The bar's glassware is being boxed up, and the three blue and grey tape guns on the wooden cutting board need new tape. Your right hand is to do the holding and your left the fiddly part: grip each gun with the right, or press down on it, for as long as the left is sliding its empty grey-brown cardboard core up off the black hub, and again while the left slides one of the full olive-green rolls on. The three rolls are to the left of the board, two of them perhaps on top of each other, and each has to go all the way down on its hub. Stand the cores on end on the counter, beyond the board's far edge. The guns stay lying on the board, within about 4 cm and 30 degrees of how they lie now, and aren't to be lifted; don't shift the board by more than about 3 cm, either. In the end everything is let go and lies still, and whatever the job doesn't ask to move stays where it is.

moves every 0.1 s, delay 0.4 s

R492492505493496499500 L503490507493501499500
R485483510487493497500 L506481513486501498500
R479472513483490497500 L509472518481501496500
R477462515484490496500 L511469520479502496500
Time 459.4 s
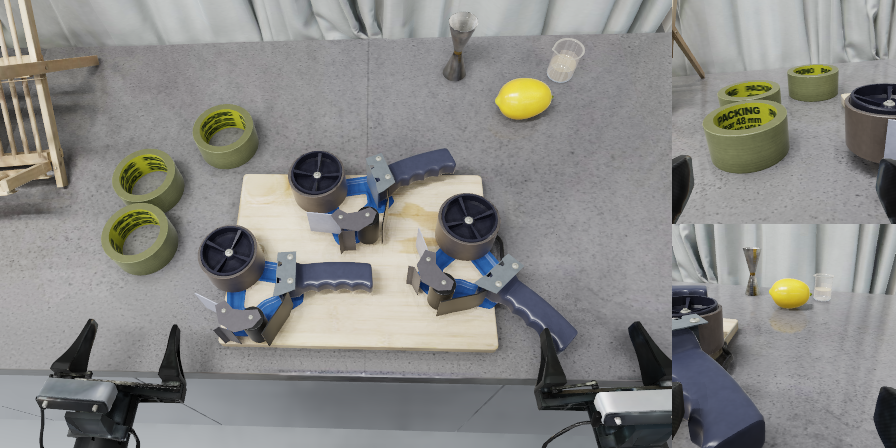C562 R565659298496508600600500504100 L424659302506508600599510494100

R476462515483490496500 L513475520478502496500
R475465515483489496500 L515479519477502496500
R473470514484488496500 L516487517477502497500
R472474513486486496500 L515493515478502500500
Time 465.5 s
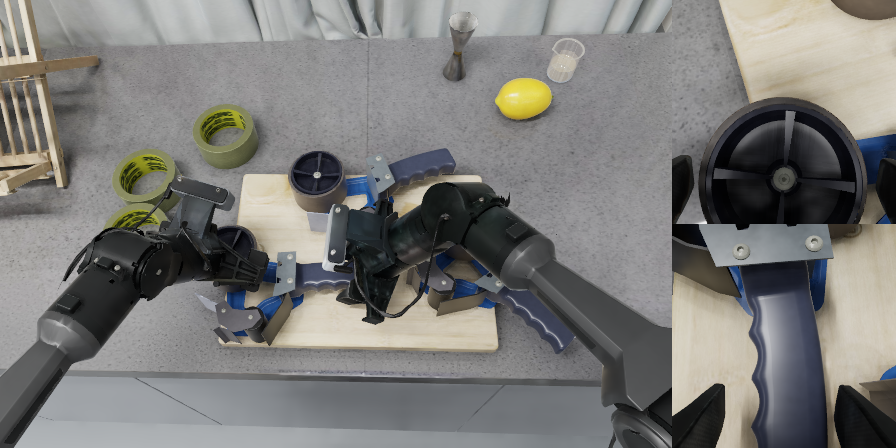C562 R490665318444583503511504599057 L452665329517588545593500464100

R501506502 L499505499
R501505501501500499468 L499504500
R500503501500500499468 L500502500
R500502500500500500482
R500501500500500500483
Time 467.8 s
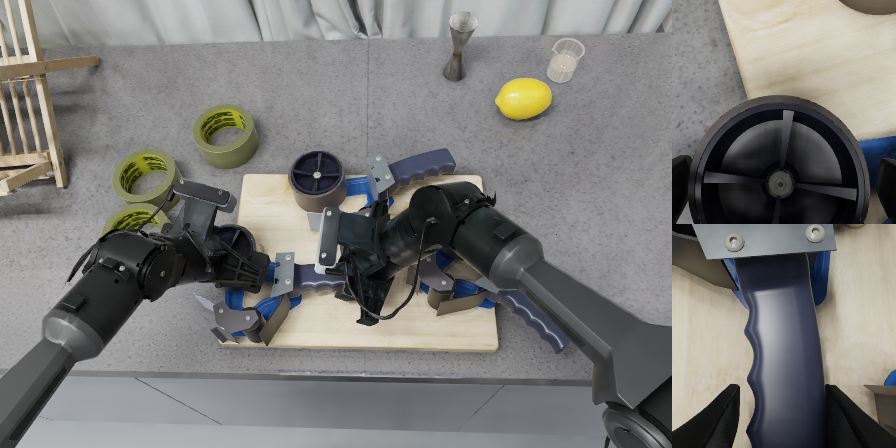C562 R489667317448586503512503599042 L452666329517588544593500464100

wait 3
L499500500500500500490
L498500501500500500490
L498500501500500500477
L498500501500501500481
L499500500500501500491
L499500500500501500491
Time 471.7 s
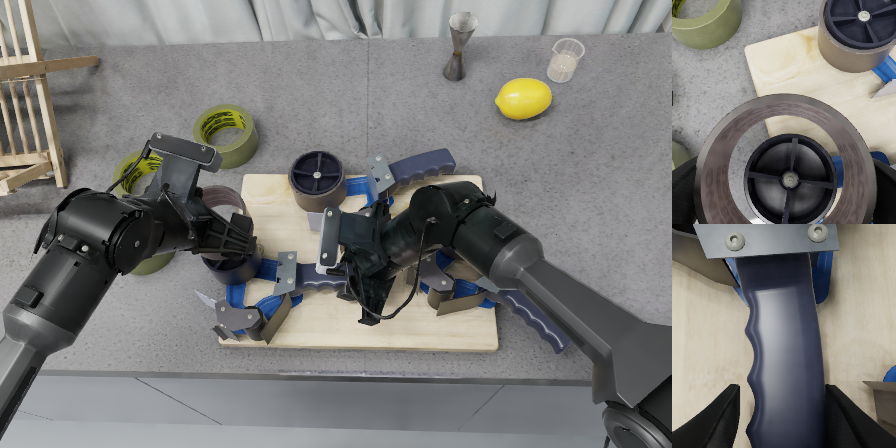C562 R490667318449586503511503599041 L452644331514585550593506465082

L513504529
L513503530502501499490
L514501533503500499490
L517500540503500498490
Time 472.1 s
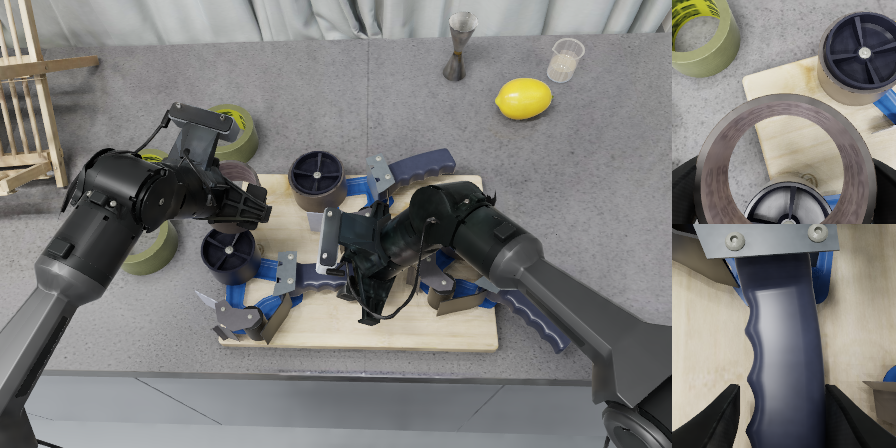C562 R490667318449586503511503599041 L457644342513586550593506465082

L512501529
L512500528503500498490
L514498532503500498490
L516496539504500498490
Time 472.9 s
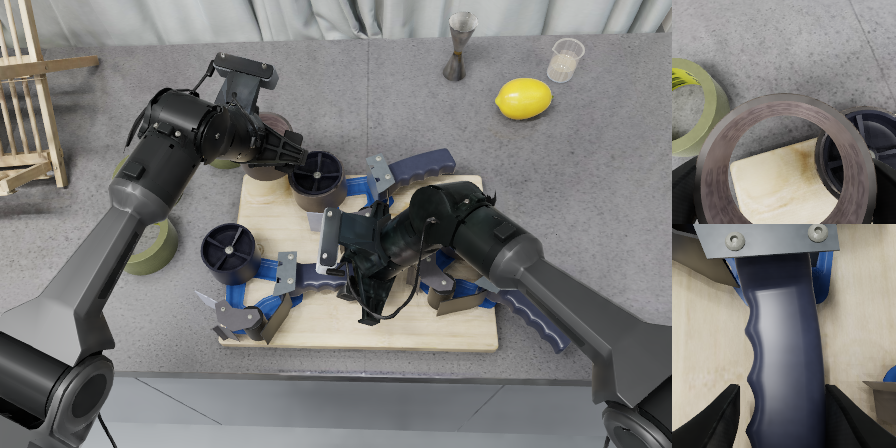C562 R490667318449586503511503599041 L467646364514584553593506465082

L510494524503500498490
L508502521
L508508521501500499490
L509509522
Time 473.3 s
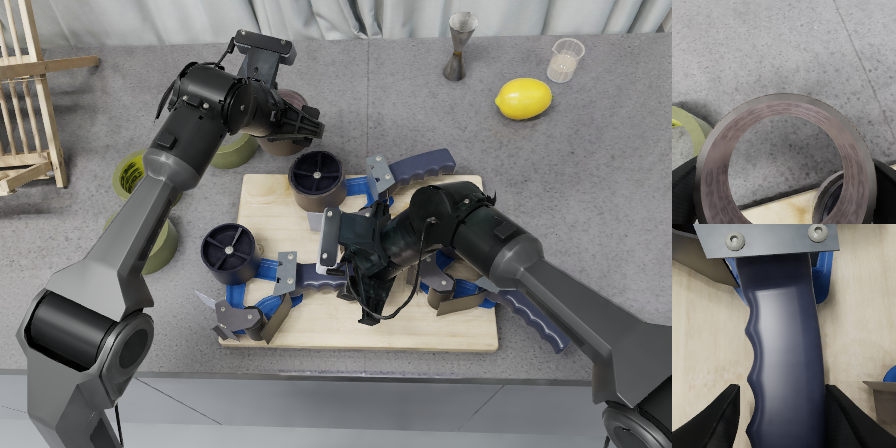C562 R490667318449586503511503599041 L471648375515583555594506465082

L508515520500499499490
L507517517499499499490
L505513514
L503513509499500500490
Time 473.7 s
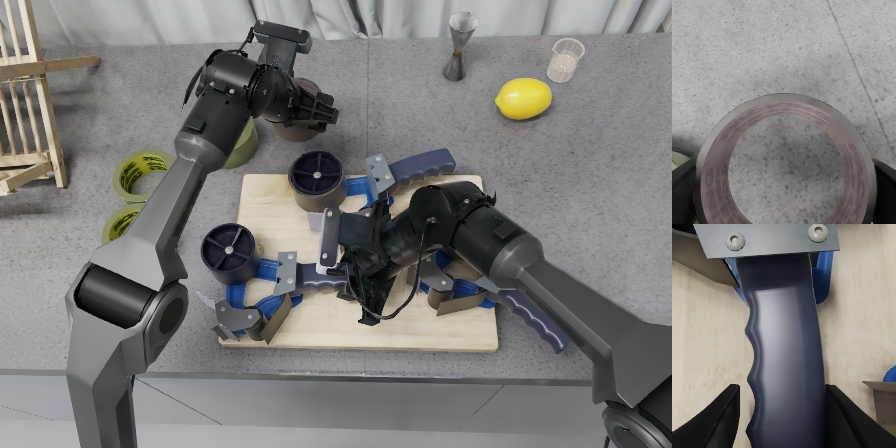C562 R490667318449586503511503599041 L475654384515583554594506465082

L502513505499500500490
L501507502499500500490
L500502500499500500490
L500495499
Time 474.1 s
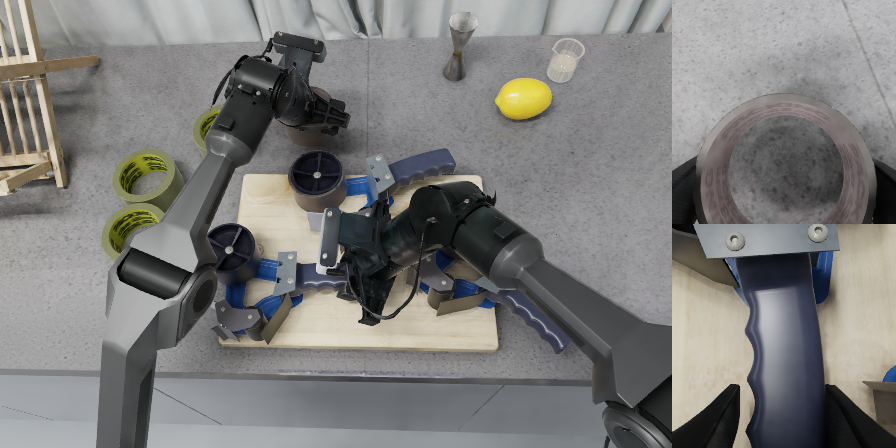C562 R490667318449586503511503599041 L478666390513585551594506466082

L499494497
L498494496
L498494496
L498494496500501500515
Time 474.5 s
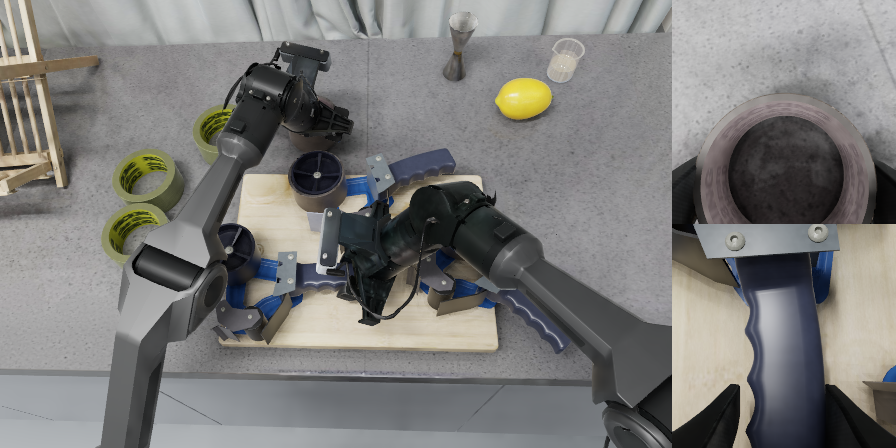C562 R490667318449586503511503599041 L479672392512586549594506466082

L498494496500501500515
L499494496500501500510
L500487499
L501485500503500498500
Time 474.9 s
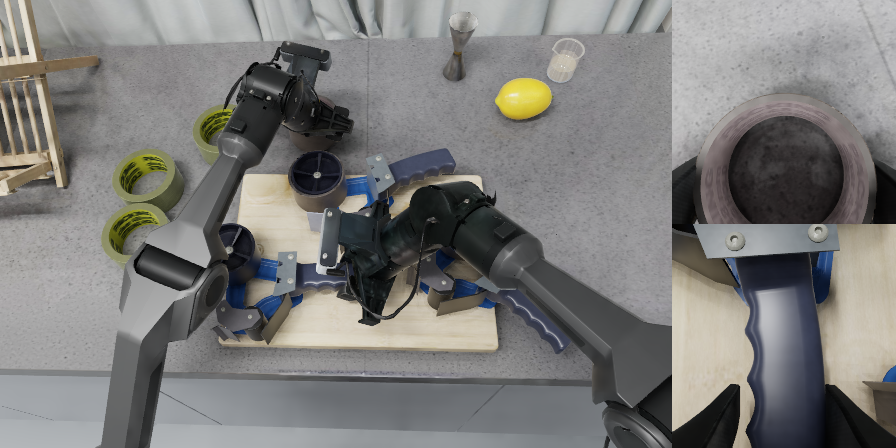C562 R490667318449586503511503599041 L479672392512586549594506466084

L501488500
L499478496503500498500
L498466492504500498500
L492452489506498497500
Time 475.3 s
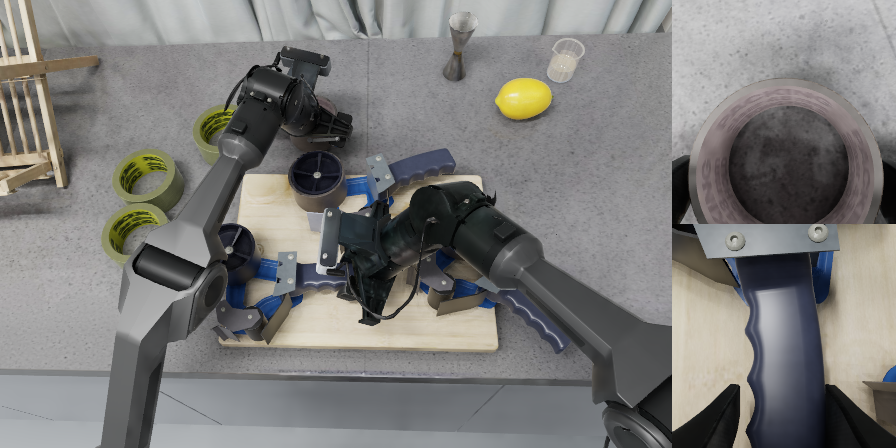C562 R490667318449586503511503599041 L478673391511587547594507466096

L487444486507495496500
L479455482505493497495
L473470479502491497495
L471483479501491498500
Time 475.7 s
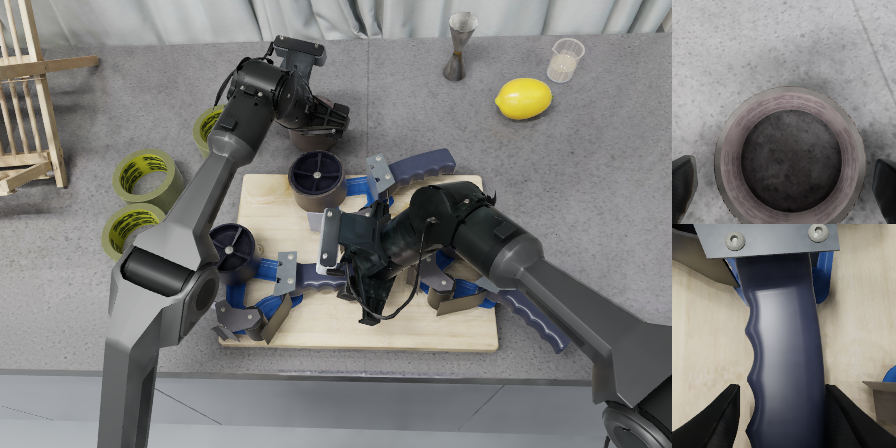C562 R490667318449586503511503599041 L477665390513585551594506466096

L469494480500491498490
L468500480499491499490
L467505479498491499495
L478507488498494500500
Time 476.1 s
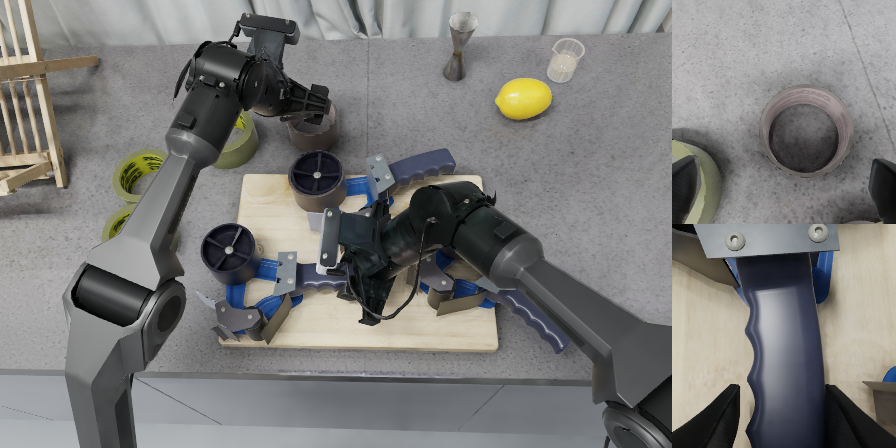C562 R490667318449586503511502599041 L471649382513582555596504472092

L478508488498494500491
L474510485497493500491
L468511480496492500495
L477510488497494500500
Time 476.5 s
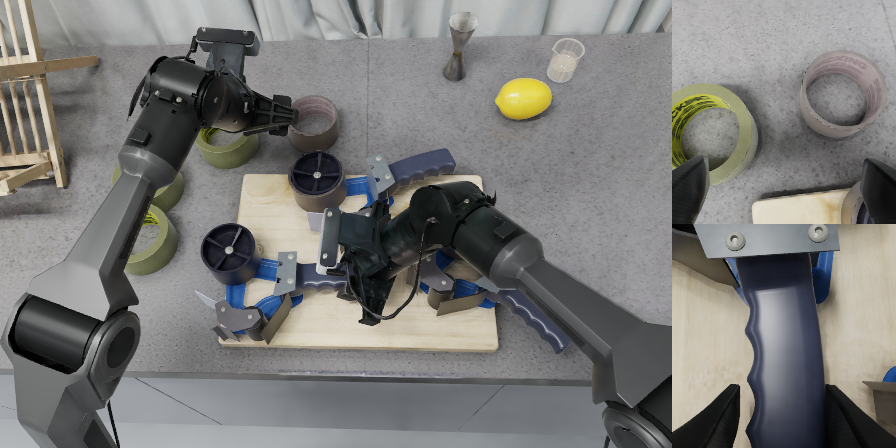C562 R490667318449586503511502599041 L461646375509583555598502480082

L478511488497494500491
L475513484496493500491
L470514480495492500495
L479514488496494499500
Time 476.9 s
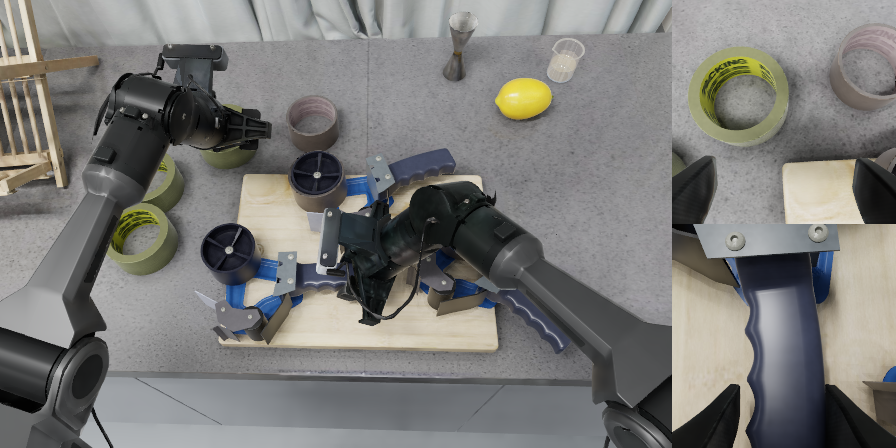C562 R490667318449586503511502599041 L450645367505585553599502488073

L478514487496494499490
L476516483495493499491
L470517479494492500500
L480516488494494500500
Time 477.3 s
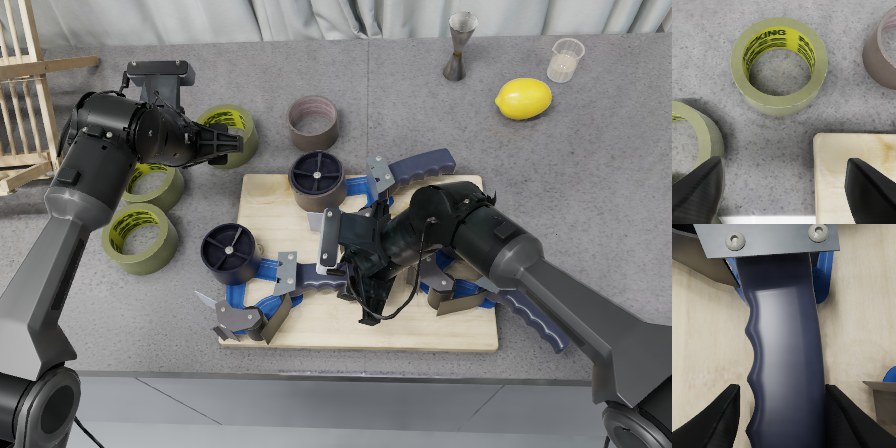C562 R490667318449586503511502599041 L441645360502586552600502494065

L479517487494495500490
L475519483492494499490
L469520477491493499495
L479520485492495499500
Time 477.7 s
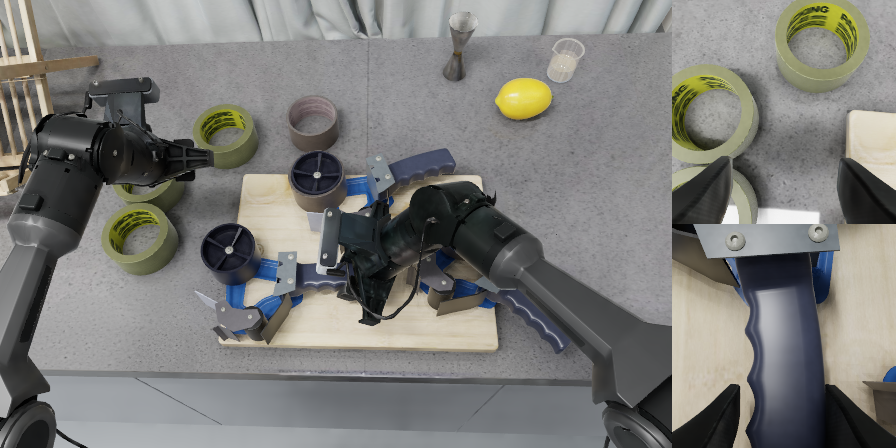C562 R490667318449586503511502599041 L432644353498586551600501502056

L480522485492495499491
L476524482491494499491
L472525480491493499500
L479524486492495499500
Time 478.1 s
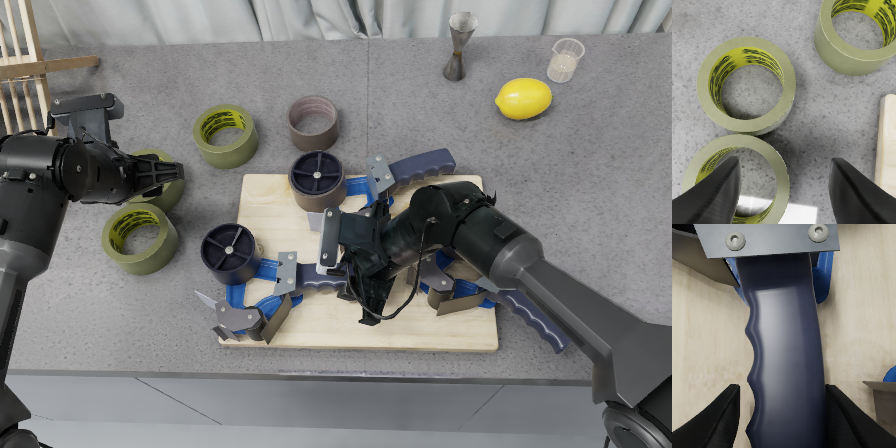C562 R490667318449586503511502599041 L423644346495587549600500509047

L484526489492496499500
L487529492492497498500
L487529494493496498500
L489527496494497498500
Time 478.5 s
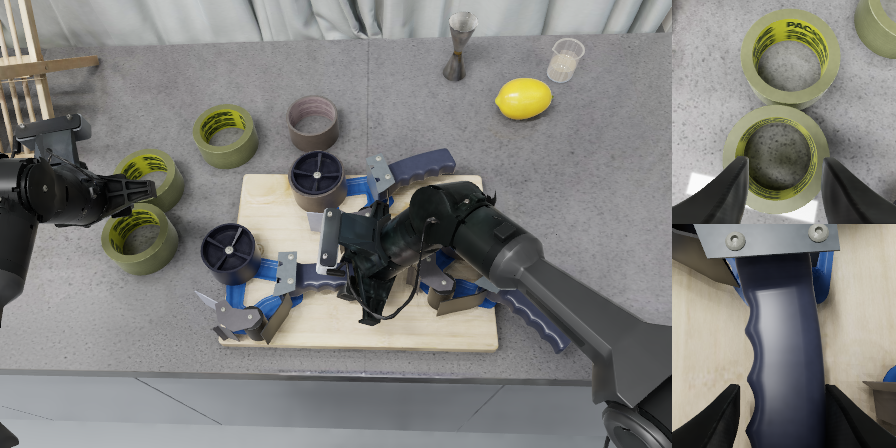C562 R490667318449586503511503599041 L415645339492588546599500516038

L491525499494497498500
L493523501494498498500
L494523502494498498500
L494523502495498498500
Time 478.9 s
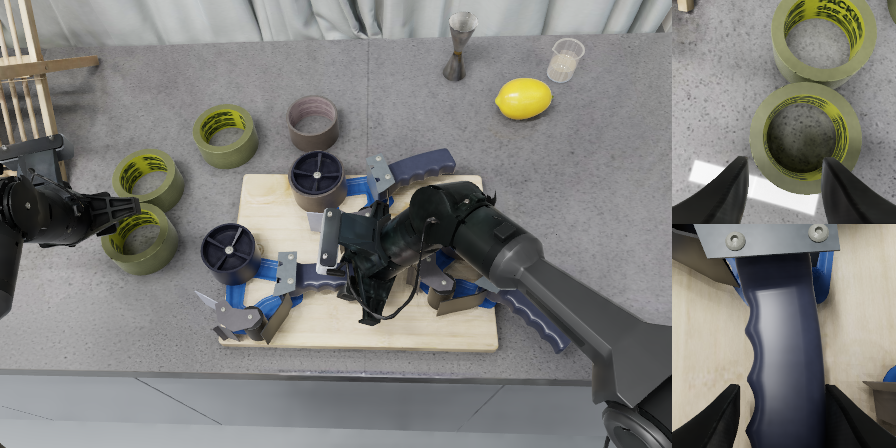C562 R490667318449586503511503599041 L410648334490590543598501521038

L494523501495498498500
L494523501495499498500
L497521503494499498500
L499519505494500498500
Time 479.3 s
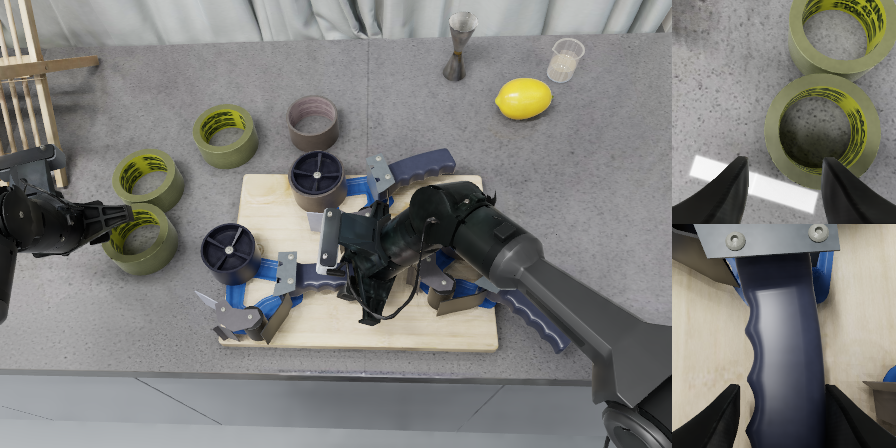C562 R490667318449586503511503599041 L407650332489590543597501523038

L500518506495500498500
L500518506495500498500
L500519506495500498500
L500519506494500498500
